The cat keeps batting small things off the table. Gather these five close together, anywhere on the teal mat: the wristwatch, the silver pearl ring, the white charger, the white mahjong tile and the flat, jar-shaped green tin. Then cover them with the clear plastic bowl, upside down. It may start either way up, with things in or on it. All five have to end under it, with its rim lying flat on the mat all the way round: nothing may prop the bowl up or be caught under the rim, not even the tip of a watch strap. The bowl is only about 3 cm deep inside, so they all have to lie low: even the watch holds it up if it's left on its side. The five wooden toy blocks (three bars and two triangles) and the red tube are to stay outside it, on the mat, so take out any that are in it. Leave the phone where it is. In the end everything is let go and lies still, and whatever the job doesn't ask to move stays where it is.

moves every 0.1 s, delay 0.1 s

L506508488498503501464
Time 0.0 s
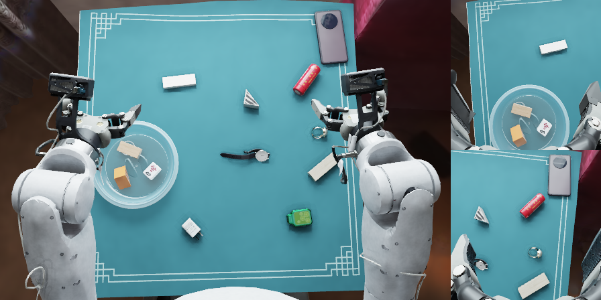C581 R560686308486558580599501516121e574681186 L440684304510560579599499489121e434676180

L511515476496506502464
L509512481497505501476
L509512481497504501494
L513515475496506502500
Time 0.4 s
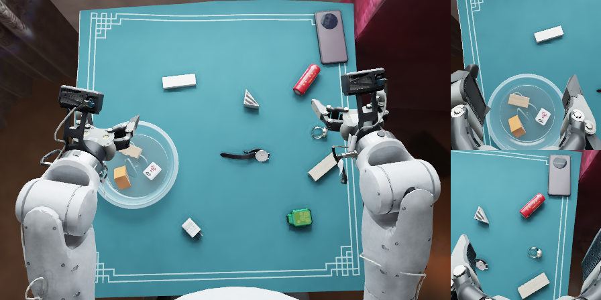C581 R560686308486558580599501516121e574681186 L443688297513563576599500483086e433675175

L515520470495508503500
L509513481497505502500
L509513481496504502500
L512515475496506502500
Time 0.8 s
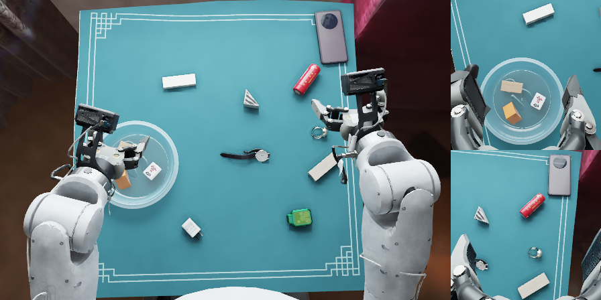C581 R560686308486558580599501516121e574681186 L448694288517568571597502475086e432673167

L515519469495508502500
L509513480497505502500
L509512481497504502500
L512515475496506502500
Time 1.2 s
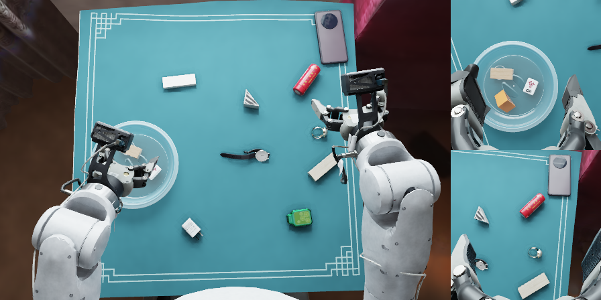C581 R560686308486558580599501516121e574681186 L452700279521572566595503467086e430670160

L515519469494508502500
L509513480496505502500
L509512481497504502500
L512515475496506502500
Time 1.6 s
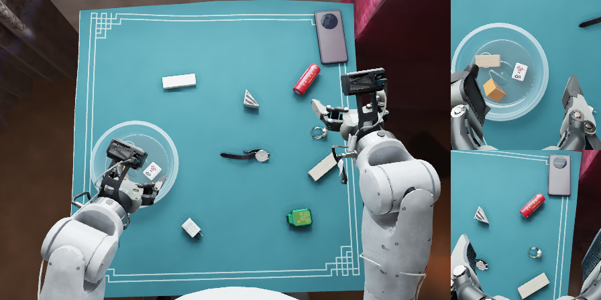C581 R560686308486558580599501516121e574681186 L456706270524576560592503460086e429667154

L515519469495508502500
L509512481497505501500
L509512480496505502500
L512516474496506502500
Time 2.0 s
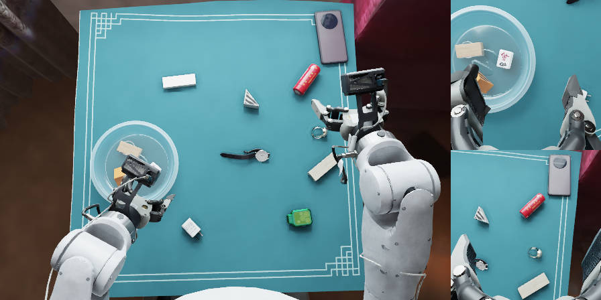C581 R560686308486558580599501516121e574681186 L460711261526580554588503453086e427663149

L515519469495507502500
L510513479496505502500
L510512480497505502500
L512516474496506502500
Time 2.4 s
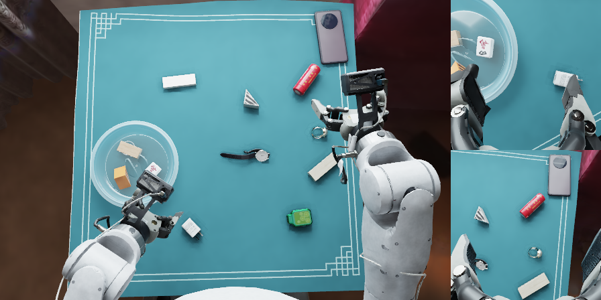C581 R560686308486558580599501516121e574681186 L465717252528583548584504446086e426660145

L515520468494508502500
L509513480496505501500
L508513482497505501500
L509515480496506502500
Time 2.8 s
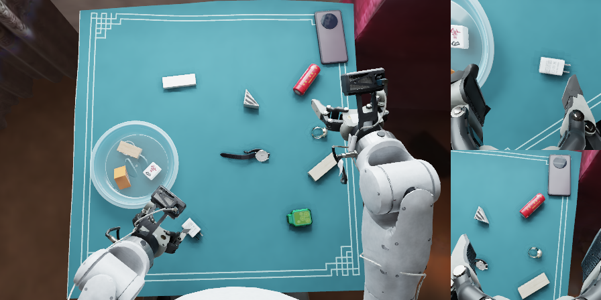C581 R560686308486558580599501516121e574681186 L469723243529586542579502439086e424658143

L510516478495506502500
L508513484497505502500
L506511486497504501500
L504506492
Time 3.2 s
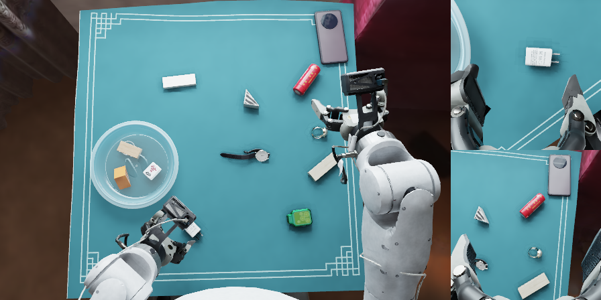C581 R560686308486558580599501516121e574681186 L472728236530589535574501433086e423657142

L503505494499502501500
L503506493
L503506492498502501500
L503506493498502501500
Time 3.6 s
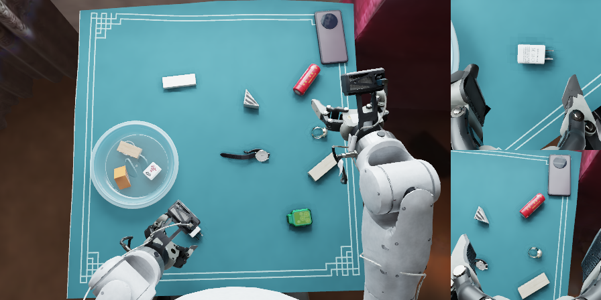C581 R560686308486558580599501516121e574681186 L473730233530590533573501431086e423657142

L504505494499502500500
L503505495499502500500
L502505495
L501503497
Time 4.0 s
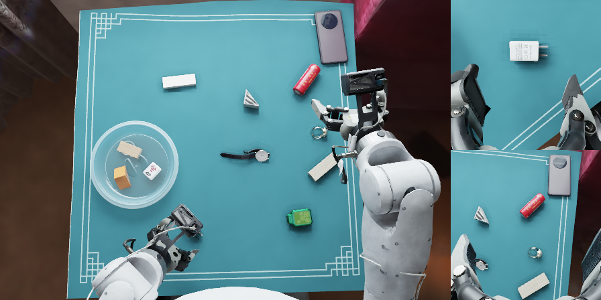C581 R560686308486558580599501516121e574681186 L474732231530590531571500430086e422657142

hold
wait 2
L503511502
L506522504
L504516503
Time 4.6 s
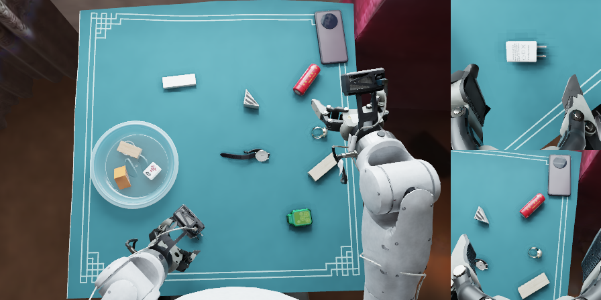C581 R560686308486558580599501516121e574681186 L475735231530590530571500429086e423657143

L504513504
L505514505
L505515504
L504512504
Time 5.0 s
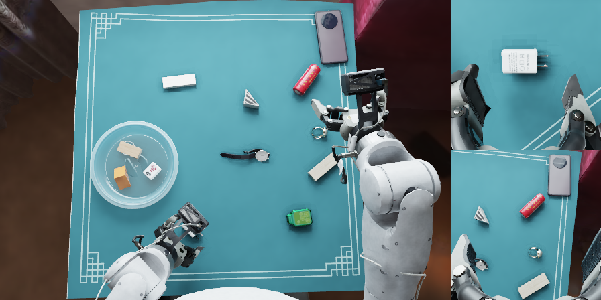C581 R560686308486558580599501516121e574681186 L477742232530590530571500429086e424660146

L502507503
L502506503
L502506502
L503507502
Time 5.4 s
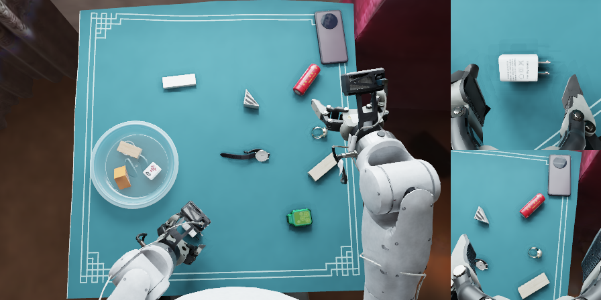C581 R560686308486558580599501516121e574681186 L478745233530590530571500429086e425662147

L503506503
L503506503
L502505503
L501503501
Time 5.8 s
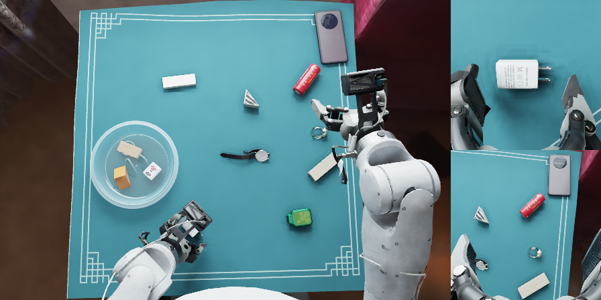C581 R560686308486558580599501516121e574681186 L478748234530590530571500429086e426663148

hold
hold
hold
L501500501500501500460
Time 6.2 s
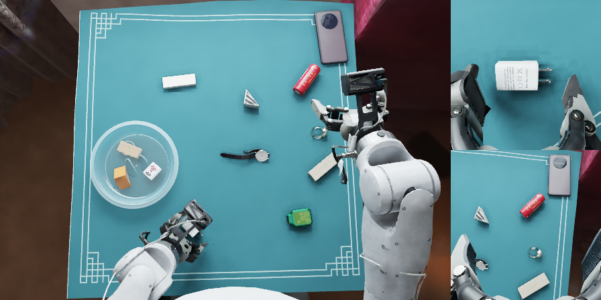C581 R560686308486558580599501516121e574681186 L478748234530590530571500429086e426663149

L501500501500501500460
L500500501500500500460
L500500499499500500460
L500500499499500500460
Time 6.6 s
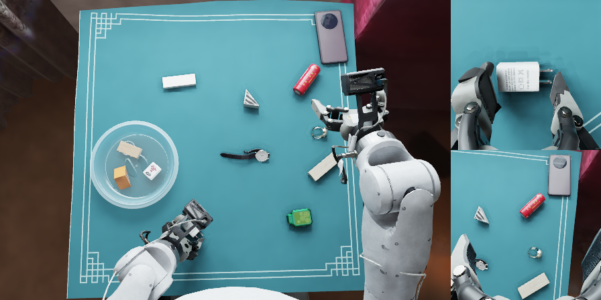C581 R560686308486558580599501516121e574681186 L479748234530590530570500429059e426663149

L500500500500500500460
hold
hold
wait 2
R501505499499495499460 L501493502500501500490
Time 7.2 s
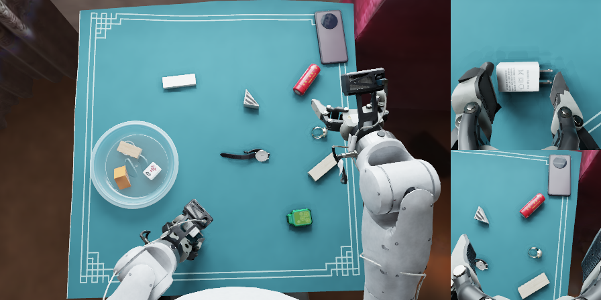C581 R560686308486558580599501516121e575681186 L479748234530590530570500429059e426663149

R502511498498491497460 L502485505500503500490
R506517498497487495460 L505481509500504500490
R506521497496483494466 L506481512501504500490
R509522497495483493477 L510481517501507499490
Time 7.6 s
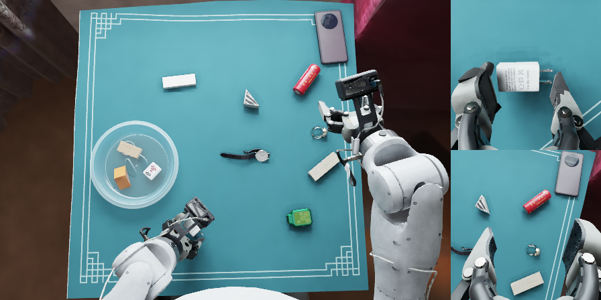C581 R560690307475561575594498533072e580679186 L479743235531591528567500426059e426664151

R509521497496483493490 L513481520501509499490
R508521497496483494500 L513484524502509500490
R508522497495483494500 L513488522501510500490
R508521498496483493500 L513493520501510499490
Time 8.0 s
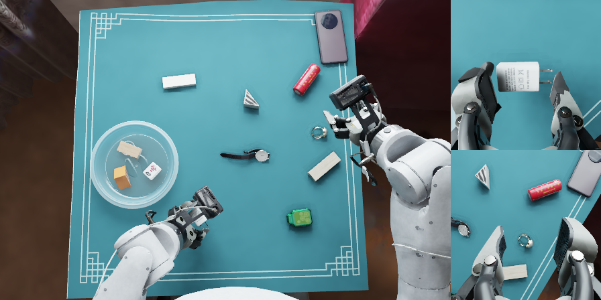C581 R561699305463568563582493557057e590676190 L484737242534591524557500418059e427668158

R507521498496483493500 L512496520501510499490
R506521497496483494500 L511498519500510500490
R506520498496482494500 L512498521501510500490
R507521498495482494500e529480521 L512499521501510500490
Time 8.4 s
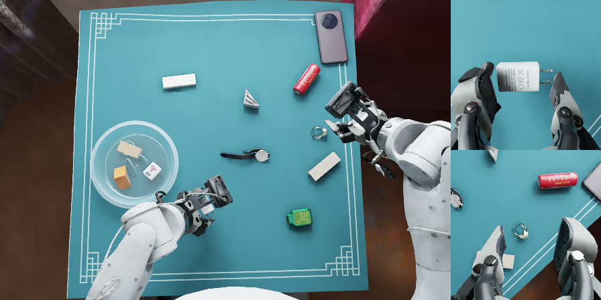C581 R563708303455575548564490576057e599672196 L488736250538591518545500410059e428673169

R507520498496483494500e530477523 L512499519500510500490
R510522497496482492500 L512500520500510500490e492504537
R508522497495482493500 L512501520501510500490e487502539
R506520499496483494500e529465531 L509506520501509501490
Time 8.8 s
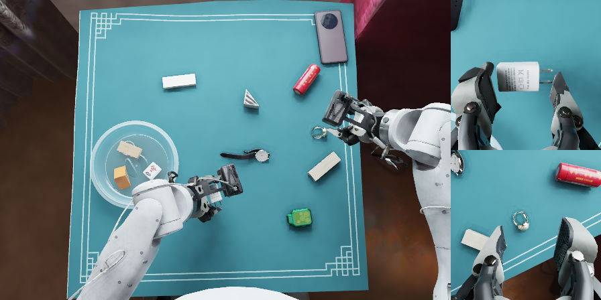C581 R565717301450581530540491591057e608664205 L493736257540591513531499405059e428675181

R509520498496483493500 L511508519500509500490
R515521496496483491500 L511511518500508499490e496498534
R514517498496485492500e516456538 L510511517501506500490e492496533
R512512500497489494500 L504511513501504501490
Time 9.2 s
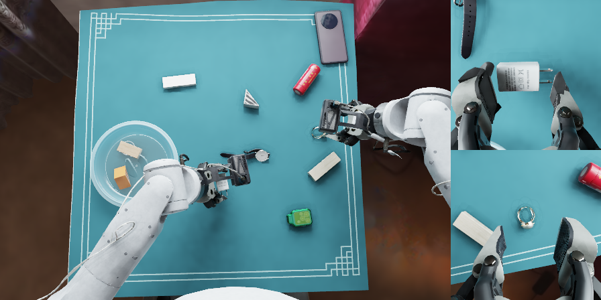C581 R565725299450586512516495599057e617650218 L498740264542590508520499402059e427675194

R510510501498490495500 L504509509
R506509501499490496500 L503509506500502501490
R506508501499492496500 L503507503e493495516
R504506501499493497500 L503505503e489494517
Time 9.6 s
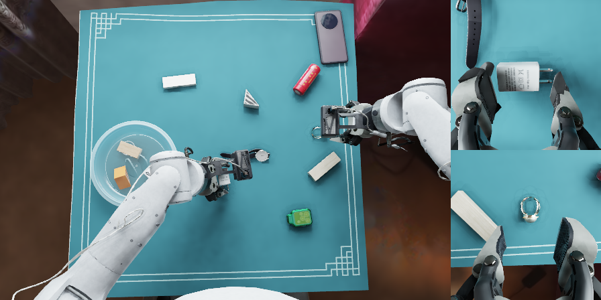C581 R568730299454589503501497600057e618640229 L499744267542591507517500401059e426674200

R502504501499496498500 L499504503
R502503502499497498500 L500504502
R501503501499497499500e496491510 L501505501500501499490
R501503500500496498500 L501506501
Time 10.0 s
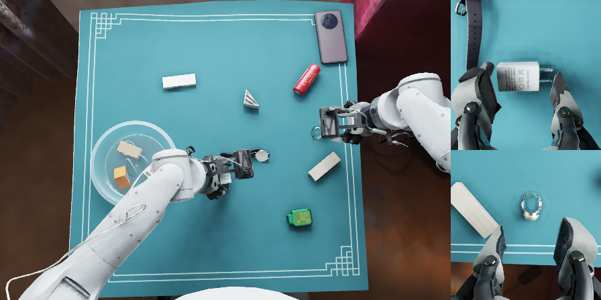C581 R568732298456590499495499600057e616637233 L500746268542591507516500401059e424673204

R502503501500497498500 L501506502e495496510
L501503501e495496509
Re499495504
Re500495503
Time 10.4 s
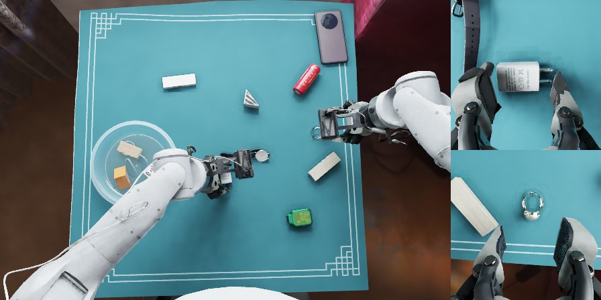C581 R569733298458591497492500600057e615635235 L500748268542590506515500401059e423672207

hold
hold
hold
hold
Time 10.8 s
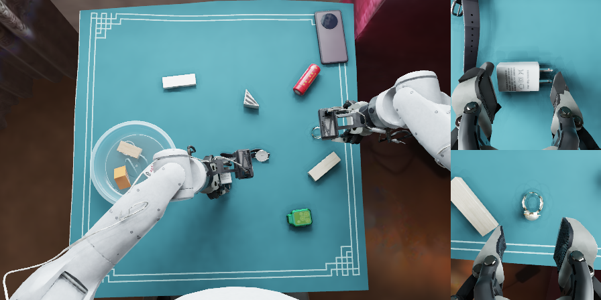C581 R569733298458591497492500600057e614634236 L500748268542590506515500401059e423672207

hold
R502507500500496500500 L500500500500500500514
R503513501500493500500 L500500500500500500510
R501519500500494500500 L500500500500500500508
R498521499500496500500e484502514
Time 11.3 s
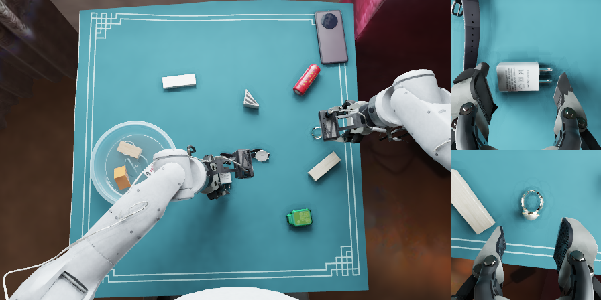C581 R570736299458590495486499599057e612635238 L500748268542590506515500401068e422672207

R497523497e484502514 L499485500e492496504
R498521499499498498500 L498470500e488495504
R497513500 L499476503
R496510499 L492484503500495501500
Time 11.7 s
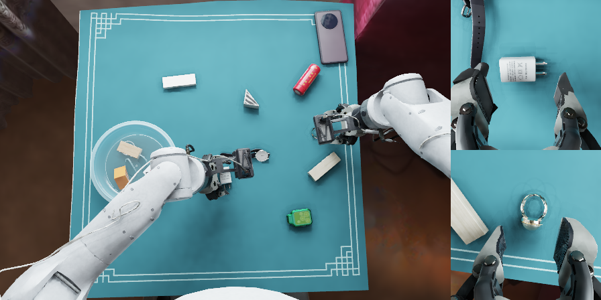C581 R569744299458591493483499599057e607637243 L500741268542590506515499401068e420671207

R496510498 L483486501499490503500
R497511498 L483485500499490502500
R497508498e493498507 L489490499499493501500
R499504498e495495507 L490493500499495501500
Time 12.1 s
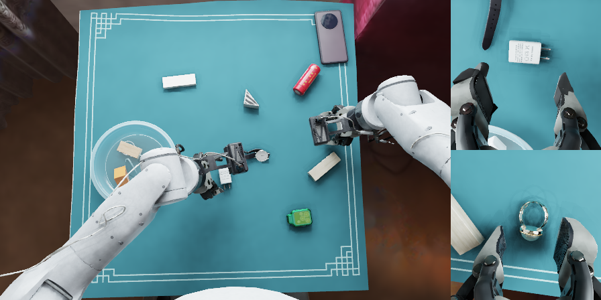C581 R567748299458591493483500599057e604639244 L494735269539592510526499404068e417671205

L491494500499495501500
L491494500500495501500
L493495500500496501500
L494497499499497501500e493497502
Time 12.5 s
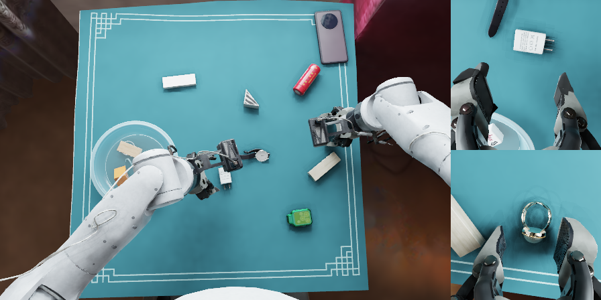C581 R567748298459591493483500598057e603638245 L491732269537592512533499406068e415670203

L494497500499497501500e492496503
Re496494506 L493496501500497502500
Re496493506 L495496500
R502500500 L498498500
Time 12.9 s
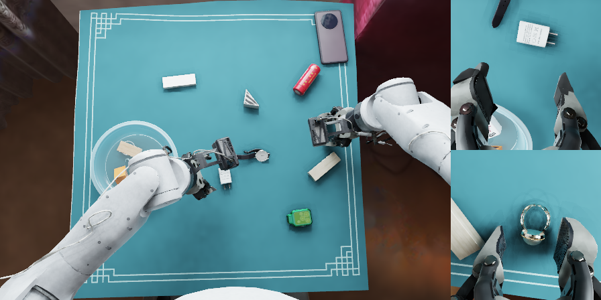C581 R567748298458591493483500599057e603637246 L489731269535593513537499407068e413669204

L498500500
hold
hold
hold
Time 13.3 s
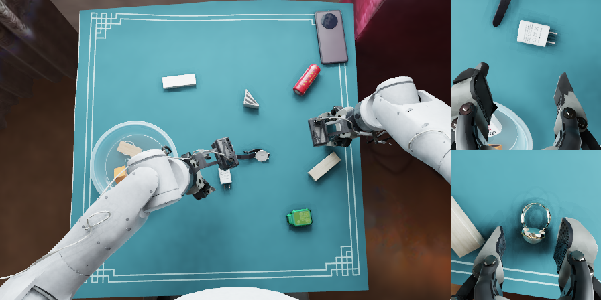C581 R567748298459591493482500598057e602636246 L489730269535593513537499407068e413669204

hold
hold
hold
hold
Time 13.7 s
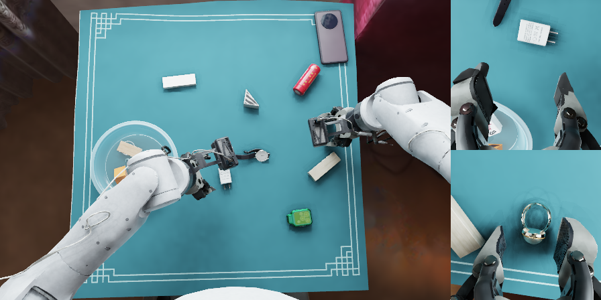C581 R567748298459591493482500598057e602636247 L489731269534593513537499407068e413669203

R500500500500500500460
R500500500500500500460
R500500500500500500460
R500500500500500500474
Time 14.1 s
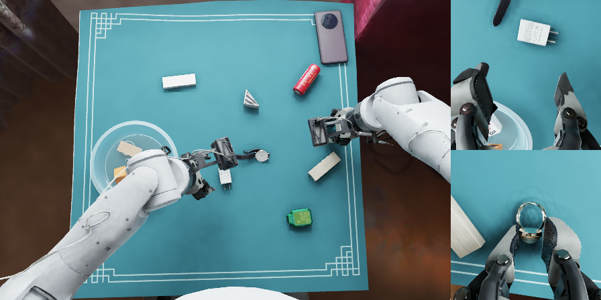C581 R567748298459591493482500598025e602636247 L488731269534593513537499407068e413669203

R500500500500500500475
R500500500500500500475
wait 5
R497486497 L500500500500499500490
R493472495500502500490 L500500500500499500490
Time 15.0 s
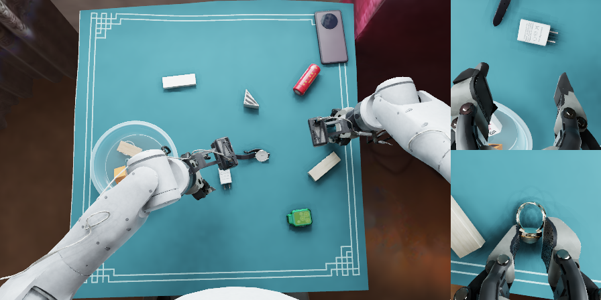C581 R567748298459591493482500598025e603635246 L488731269534593513538499407066e413669203

R494477498 L500500500500500500494
R489481493501503501490 L493500500500498500500
R481481485500506500490 L486500500499496501500
R475476482500506501490e518481490 L483501500499494501500e486493499
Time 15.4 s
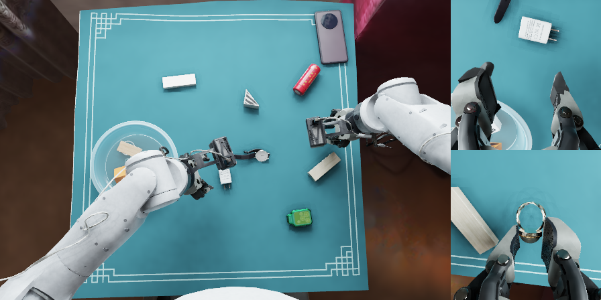C581 R563739295459591495487500599025e609630244 L487731269534593513539499408059e412669203

R485484489500503501490e509485496 L490500500500496501500e488494502
R484493487500504500490 L486501500500496501500
R478498483500508500490 L481500500499494501500
R469498475499508501490 L474501500499492502500
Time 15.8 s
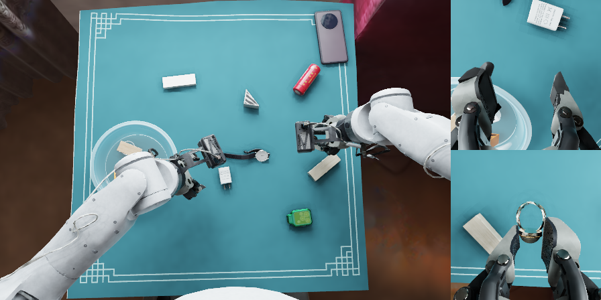C581 R555734290458591499496499600025e614625241 L481731269532594515546498411059e408667202

R481499483500505500490 L484500500499495501500
R480499482499505501490 L484501499499495501500
R476500481500508500490 L478501500499493502500
R469500475499508501490 L473501500499492502500e483490495
